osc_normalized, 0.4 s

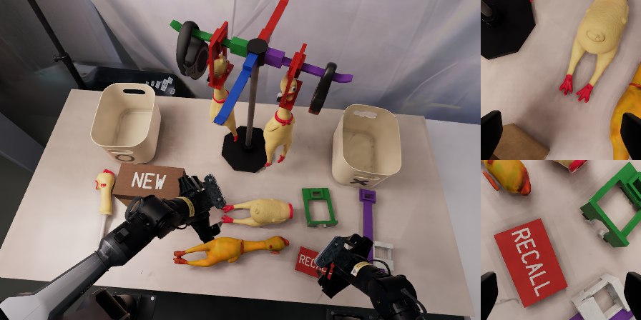R 173 -240 139, 39 15 -91, 78 -59 23, 100. L 264 92 196, 40 -32 -86, -85 -49 -20, 100. Camera 53 10 902, 44 2 -90, 9 -100 2

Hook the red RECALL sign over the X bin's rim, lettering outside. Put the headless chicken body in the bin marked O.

[-0.006, 0.016, -0.052, -0.100, 0.160, 0.131, -1.00, 0.091, -0.256, -0.133, 0.032, 0.107, -0.108, -1.00]
